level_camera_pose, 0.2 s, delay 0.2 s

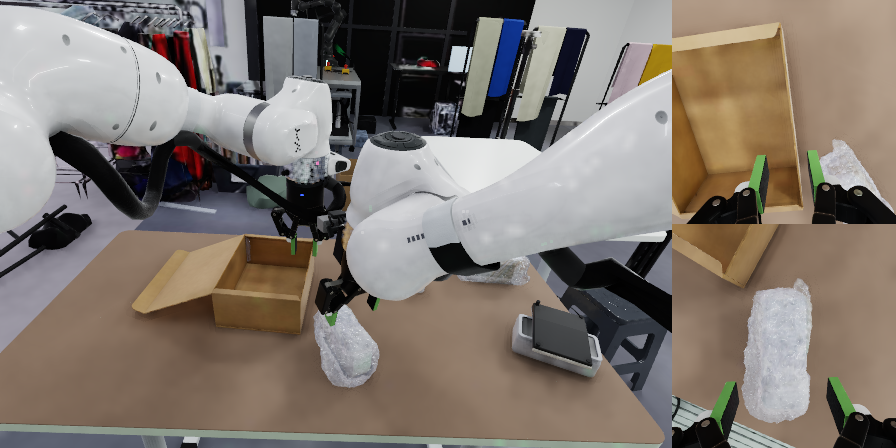R 53 463 510, -9 98 18, 88 -1 48, 82. L -44 444 685, 0 100 1, 100 0 -9, 40. Camera 588, 3 48 87, 100 -5 0
R513616378491598518588499548082 L489611421500600501600500491040

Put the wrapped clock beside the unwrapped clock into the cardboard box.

L491611422500600500600500492040
